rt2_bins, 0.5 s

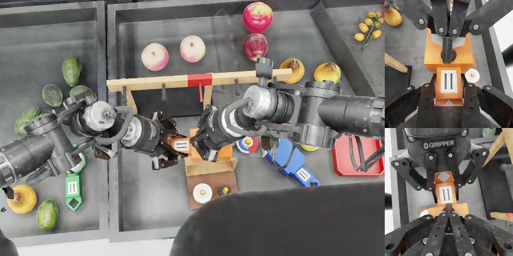R 348 37 251, 5 45 -89, 100 -9 0, 0. L 346 69 212, 2 -61 -79, -100 -4 0, 39. Camera 101 48 1053, 33 0 -94, -1 -100 0

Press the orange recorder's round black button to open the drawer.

0 128 121 148 128 128 128 255 128 127 129 128 128 128 255
